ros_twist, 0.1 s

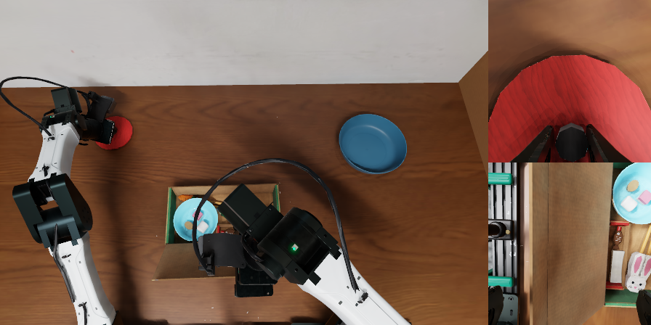R 159 -37 260, 0 30 -95, 100 2 0, 89. L 586 363 23, 47 -16 -87, -31 -95 0, 22. Camera 78 -32 896, 41 -2 -91, -2 -100 1

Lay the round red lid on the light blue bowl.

right_twist: {linear: {x: 0.000, y: 0.000, z: 0.000}, angular: {x: 0.00, y: 0.00, z: 0.00}}
right_gripper: {position: 0.090}
left_twist: {linear: {x: -0.005, y: -0.004, z: 0.028}, angular: {x: 0.00, y: 0.00, z: 0.00}}
left_gripper: {position: 0.000}
